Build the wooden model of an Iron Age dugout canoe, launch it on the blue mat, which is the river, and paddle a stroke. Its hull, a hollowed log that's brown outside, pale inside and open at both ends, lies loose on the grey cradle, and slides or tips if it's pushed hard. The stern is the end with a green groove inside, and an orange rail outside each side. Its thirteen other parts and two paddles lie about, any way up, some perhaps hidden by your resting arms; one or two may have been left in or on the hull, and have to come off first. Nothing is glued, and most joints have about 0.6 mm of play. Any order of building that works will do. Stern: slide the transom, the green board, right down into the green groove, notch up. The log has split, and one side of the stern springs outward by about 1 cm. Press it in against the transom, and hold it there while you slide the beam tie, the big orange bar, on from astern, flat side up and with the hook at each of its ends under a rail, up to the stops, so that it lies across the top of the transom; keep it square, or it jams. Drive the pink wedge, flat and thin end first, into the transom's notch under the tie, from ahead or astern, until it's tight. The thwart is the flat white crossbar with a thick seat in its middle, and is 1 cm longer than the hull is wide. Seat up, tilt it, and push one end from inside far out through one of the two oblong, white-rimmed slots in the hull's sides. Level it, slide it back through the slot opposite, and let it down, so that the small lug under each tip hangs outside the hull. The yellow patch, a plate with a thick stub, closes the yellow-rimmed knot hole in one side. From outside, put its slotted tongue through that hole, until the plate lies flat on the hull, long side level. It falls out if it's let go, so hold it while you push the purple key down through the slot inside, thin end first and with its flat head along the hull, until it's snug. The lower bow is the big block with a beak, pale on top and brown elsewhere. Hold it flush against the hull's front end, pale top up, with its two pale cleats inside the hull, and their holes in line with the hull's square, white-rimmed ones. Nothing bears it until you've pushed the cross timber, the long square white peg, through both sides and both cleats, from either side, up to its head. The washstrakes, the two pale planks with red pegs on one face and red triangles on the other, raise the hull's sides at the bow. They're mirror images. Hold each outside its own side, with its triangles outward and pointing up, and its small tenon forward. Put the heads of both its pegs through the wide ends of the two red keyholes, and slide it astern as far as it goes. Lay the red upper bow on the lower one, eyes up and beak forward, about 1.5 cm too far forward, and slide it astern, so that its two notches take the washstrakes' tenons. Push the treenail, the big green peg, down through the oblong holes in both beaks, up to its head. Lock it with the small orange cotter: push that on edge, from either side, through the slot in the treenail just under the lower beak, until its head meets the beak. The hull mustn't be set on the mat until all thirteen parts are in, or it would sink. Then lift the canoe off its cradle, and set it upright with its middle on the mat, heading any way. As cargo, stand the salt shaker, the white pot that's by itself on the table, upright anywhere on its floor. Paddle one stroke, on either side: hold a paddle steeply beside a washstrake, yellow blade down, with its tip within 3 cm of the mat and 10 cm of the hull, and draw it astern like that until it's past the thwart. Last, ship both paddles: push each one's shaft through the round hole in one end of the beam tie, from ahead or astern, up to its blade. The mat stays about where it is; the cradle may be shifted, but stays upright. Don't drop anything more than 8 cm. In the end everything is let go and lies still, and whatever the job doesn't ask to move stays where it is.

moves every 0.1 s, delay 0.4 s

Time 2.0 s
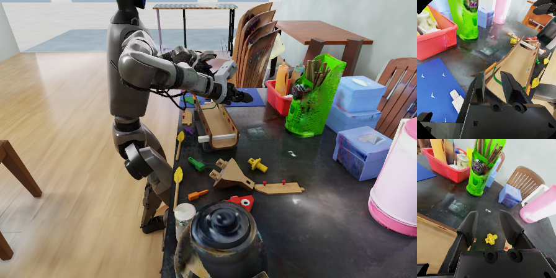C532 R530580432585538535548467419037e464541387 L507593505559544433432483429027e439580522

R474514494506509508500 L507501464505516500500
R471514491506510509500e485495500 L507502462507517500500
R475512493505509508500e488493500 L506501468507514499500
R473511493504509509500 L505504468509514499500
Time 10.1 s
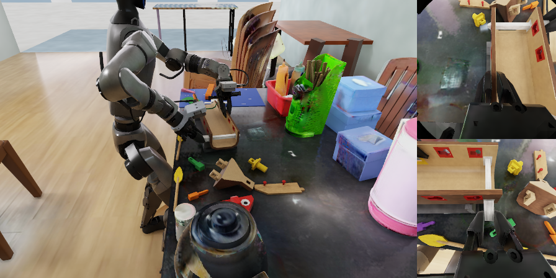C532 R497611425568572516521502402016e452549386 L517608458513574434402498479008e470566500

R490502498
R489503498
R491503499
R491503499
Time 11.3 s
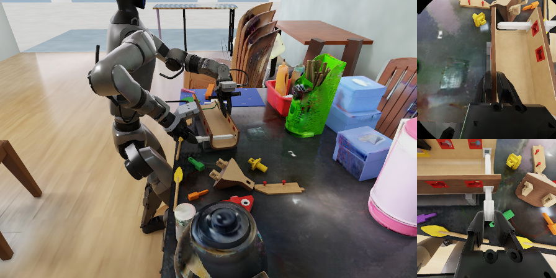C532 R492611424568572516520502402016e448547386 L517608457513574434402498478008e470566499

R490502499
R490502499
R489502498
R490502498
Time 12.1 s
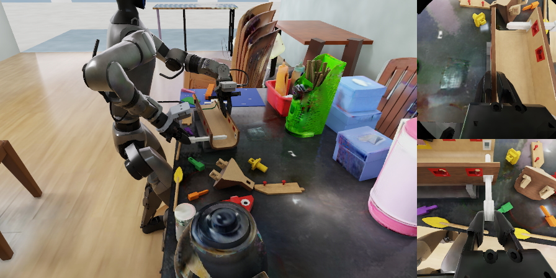C532 R486611423568572515520502402016e445544387 L517608458513574434402498478008e470566499

R489502498
R489501498
R489501499
R488502499
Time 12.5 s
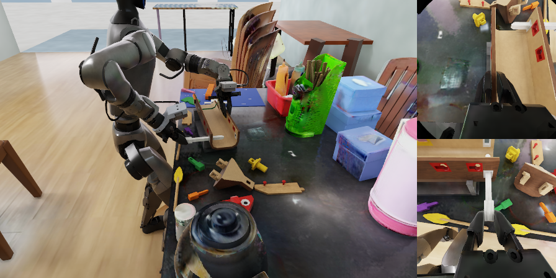C532 R484611422568572515520502402016e444543387 L517608457513574434402498478008e470566499

R489502499
R489502498
R488502498
R489501498
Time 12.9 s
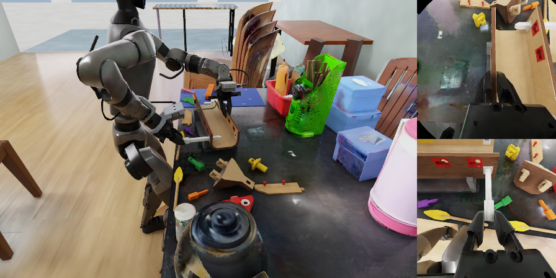C532 R482611422568572515521501402016e442543387 L517608457513574434402498478008e470566499

R488501498
R487501498
R489501499
R489501499e498499501
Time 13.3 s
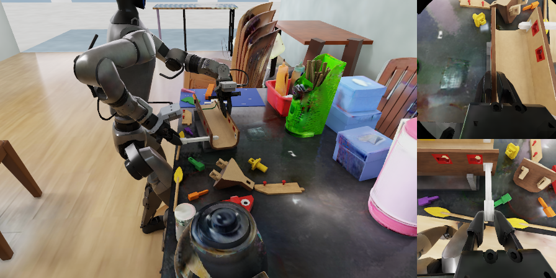C532 R480611421568571516521501402016e441542388 L517608457513574434402498478008e470566499

R488501498
R488501498
R488501498
R487501498
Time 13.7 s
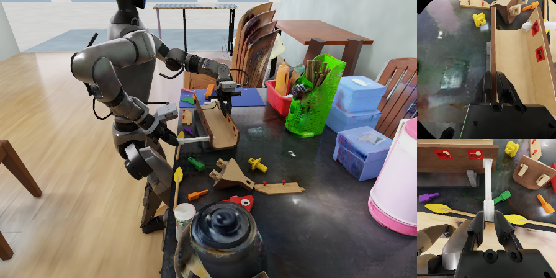C532 R477611421568571516521501402016e439541388 L517608457513574434402498478008e470566499

R487501499
R488501499
R489500499500501500490
R490500500
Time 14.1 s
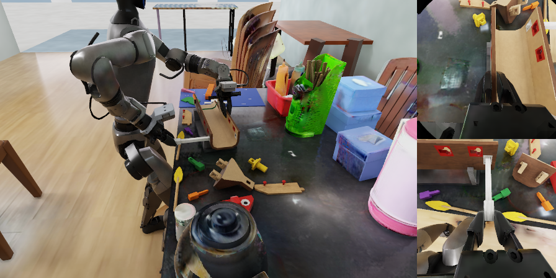C532 R475611420568571516521501402016e439541388 L517608457513574434402498478008e470566499

R492501500
R494501501
R494501501
R494501501
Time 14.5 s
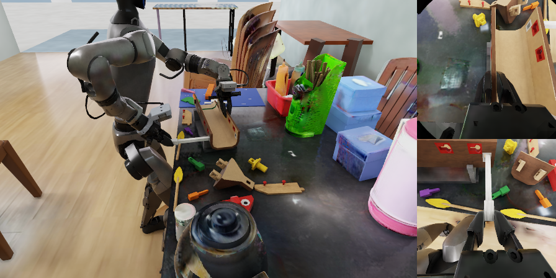C532 R473611419569571515520501402016e437540389 L517608457513574434402498478008e470566499

R494501501
R494501501
R494501501
R494501501
R495501501
R497501501
R498501500
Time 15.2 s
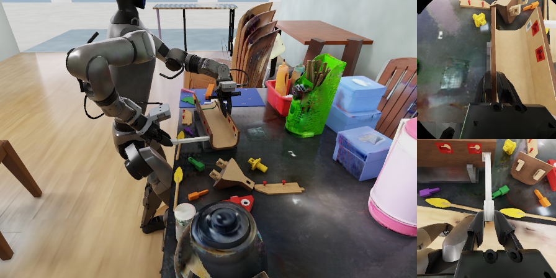C532 R473611419570570515520501402016e437540389 L517608457513574434402498478008e470566499

hold
hold
hold
hold
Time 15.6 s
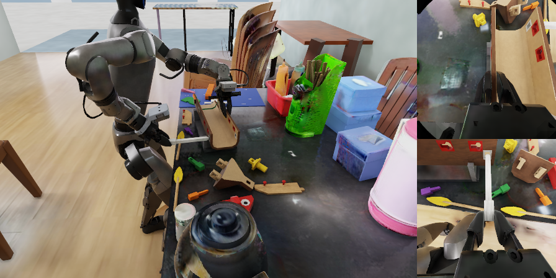C532 R472611419569571515520501402016e436540389 L517608457513574434402498478008e470566500

L499500500500500500514
L499500500500500500514
L500500500500500500511
L499502499
L498502499
L498501498
L498501498
L496495505
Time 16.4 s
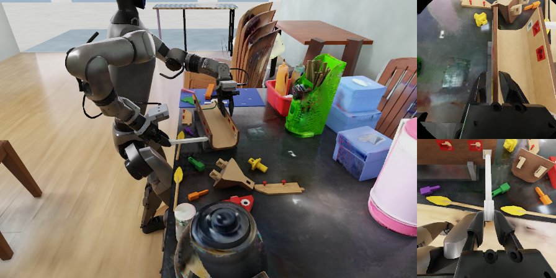C532 R471611419569571515520501402016e436540389 L518607458514575435403499477020e470566500

L495487511
L493481515
L492480514
L488478518500498501500
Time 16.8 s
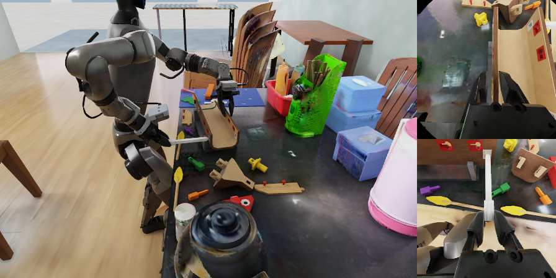C532 R471611419569571515520501402016e436540389 L518607458515575435403499477020e469566501

L484476522500495502500
L483475523500494502500
L481481525501493502540
L478488529501491503540
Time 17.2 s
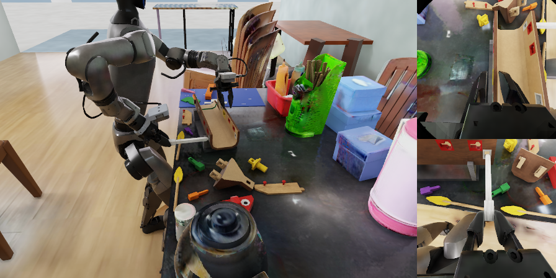C532 R471611419569571515520501402016e436540389 L517601465516575436403500476020e468567507

L477493531501491503540
R496499500 L477495531501491502524
R492500499 L477498532501491502511
R489500498 L477500533501491502500e475499527
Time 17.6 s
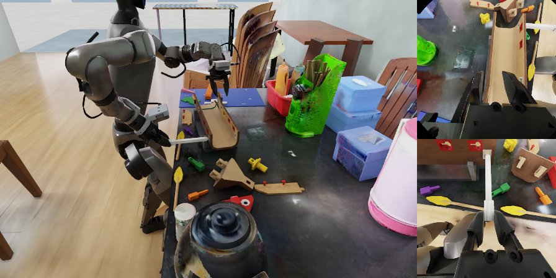C532 R471611419569571515520501402016e436540389 L512593474519577439405499469043e464568515

R496493488500496500490 L478502533501491502500e473497526
R502485479500492500490 L477505532500492502500
R509480472500490500490 L477506529500492502500
R514485471500491498490 L479507532501491501500
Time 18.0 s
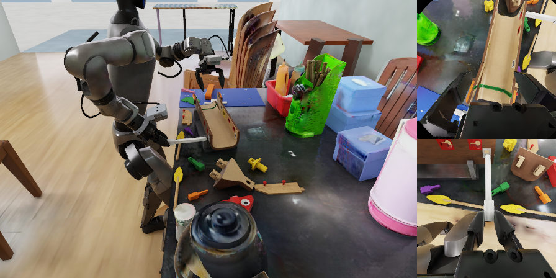C532 R470611419569571514520501402016e436539389 L504592486524579444409498459076e456569524

R516490473500489498490 L480507533501491500500
R515494473500489498490 L480509534501491500500
R514499474499489499490 L481509534501491500500
R514502474499489498490 L481510535502491500500e466494509
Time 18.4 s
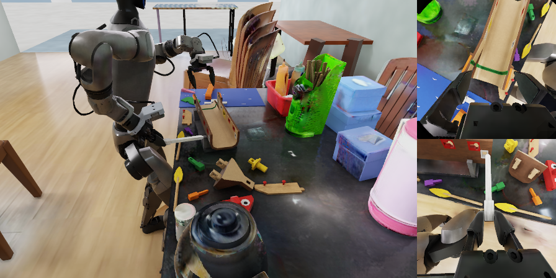C532 R469606413565573522531501405016e442532388 L496594498527582449414496450076e446569532

R513505475498489499490 L482511534502491500500e468493507
R514507476498489499490 L481513534502492501500
R514510477498488499490e501510498 L482515534501491501500
R514512477498489499490e498513498 L482515536502491500500
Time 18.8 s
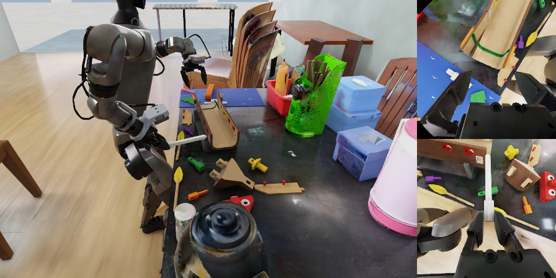C532 R473605406561572533545502411016e450530387 L488598509530583454420496441076e434569535

R515515477497489500490 L483517536502491500500
R518518479497488500490 L484519537503491500500
R517518480497490501490 L485519535503491501500
R511513482496494501490 L488514526502493501500
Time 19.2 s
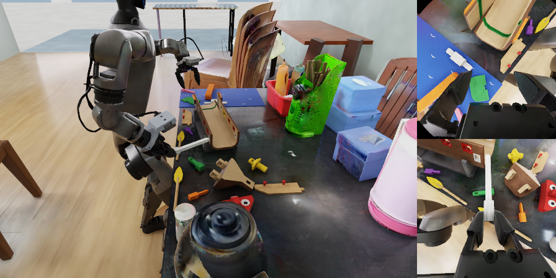C532 R477607400556571543558502419016e452533386 L481603520533585459426496433076e424567537

R511512485496496501490 L491514522502494501500
R513512490497497500490 L492515519502495501500
R515512491498497500490 L491516518502495502500
R512509490 L490514516501496502500
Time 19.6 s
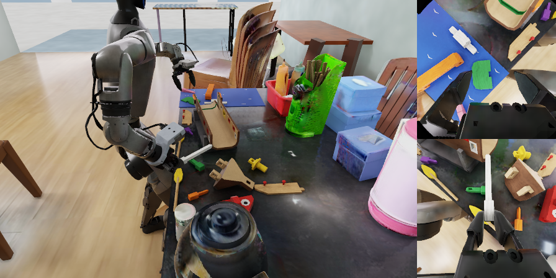C532 R482613396550570551570502429016e452540386 L477609530537585463432497427076e418567536

R511507490498499499490 L490513513501496502500
R511505491 L491512511501496502500
R511505492498500499490 L492510510501497502500
R510504492497499499490 L492510510501497502500
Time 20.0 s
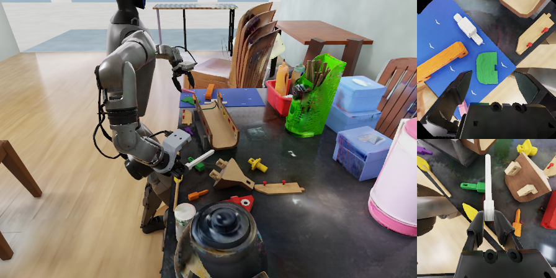C532 R485617395546571553574502433016e453545386 L476613535539586466435499424076e417567535

R511504492 L492510509501497502500
R510503492498499499490 L492509508501497502500
R508501493 L493506506
R506499493 L494504505
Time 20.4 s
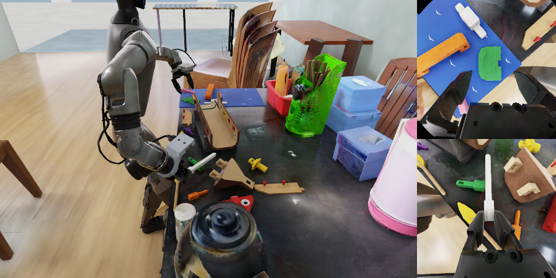C532 R487620394544571554576503435016e453549386 L475616538539586468438499422076e417568535

R506498494 L494503503
R506498495 L494503503
R506498495 L494503503
R507498495498501498490 L494503503
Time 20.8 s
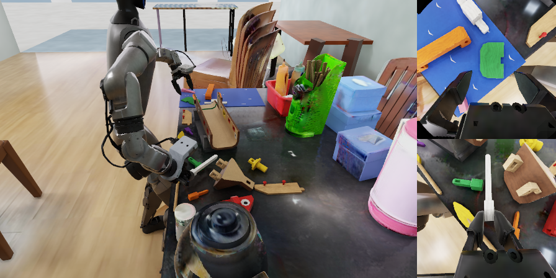C532 R489622394543572555577503436016e454551387 L474617540539587469439500421076e417568534

R507498495 L494503503
R507498495 L494503503
R507497495 L494503502
R507497495 L494503502
R507497495 L496501502
R507497494 L497501502
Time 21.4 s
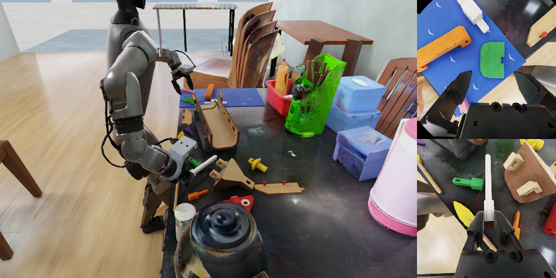C532 R488622394543572555577503436016e454551387 L474617540539587470439500420076e418568535

R507497494 L497501502
R507497494 L497501502
R507497494498501498490 L497501502
R507497494498501498490 L497501502
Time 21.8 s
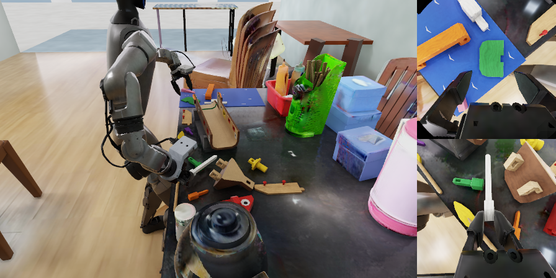C532 R488622394543572555577503436016e454551387 L473618540539587470439499420076e417568534

R507498496 L498500502
R506498496
R506498496
R506497496
R506497496
R506498496
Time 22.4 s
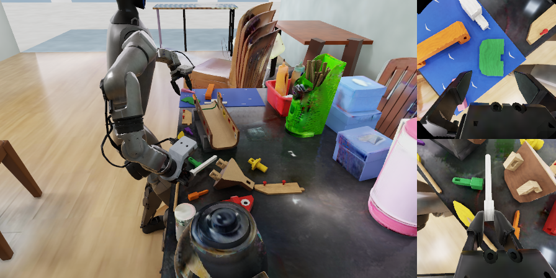C532 R488622394543572555577503436016e454551387 L473618540539587470440499420076e417568534

R507498497
R507497497
R506497497
R506497497
R506498496
R506498496
R505498496
R505498498
R505498498
R506503496
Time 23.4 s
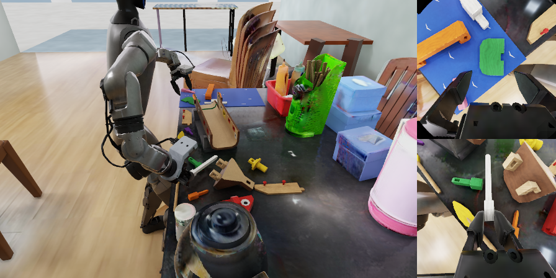C532 R489622393543572554577502436016e454551387 L473618541539587470440499420076e417568534

R507506495498501499490
R506506494
R503506494
R504506494
R504507494498501499490
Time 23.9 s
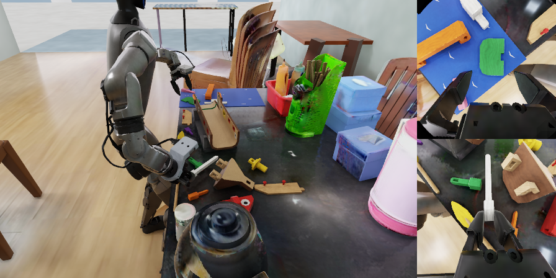C532 R490622393544572554577501436016e454552387 L473618541539587470440499420076e417568534

R502505494
R502505496
R502504498
R502504498
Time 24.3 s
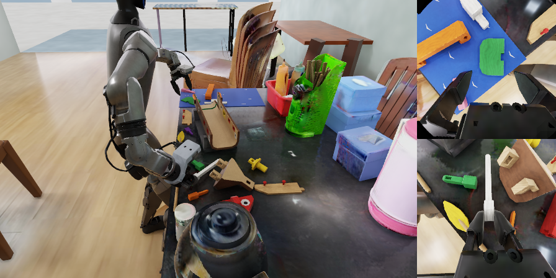C532 R491624392545572553576500435016e454555388 L473618541539587470440499420076e417568534

R501503498
R502501498
R502500498
R502499498
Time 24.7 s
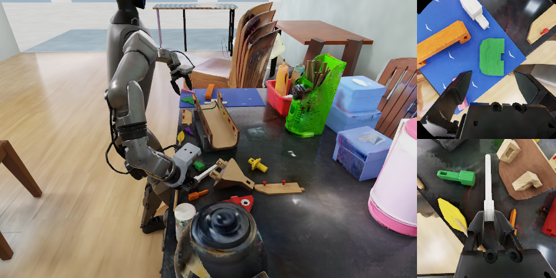C532 R491626391545573552576499435016e454557388 L473618541539587470440499420076e417568534

R503499498
R503499499
R502499499
R502499499
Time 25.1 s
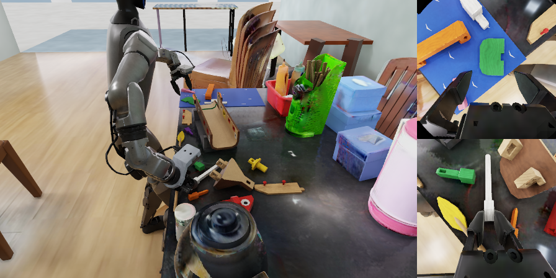C532 R491627391545573552576499435016e454558389 L473618541539587470440499420076e417568534

R502499498
R503499498
R503499498
R502499498
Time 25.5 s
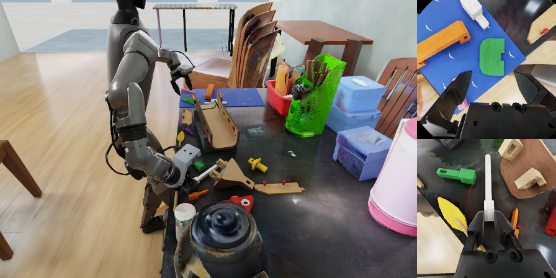C532 R491627392544573552576500435016e454558389 L473618541539587470440499420076e417568534

R502499498
R503499498
R503499498
R502499498
R502499498
R502499498
R503499498
R502499498
R502500498
R502500498
R502499498
R502499499
hold
R502500499
R502500498
R502500498
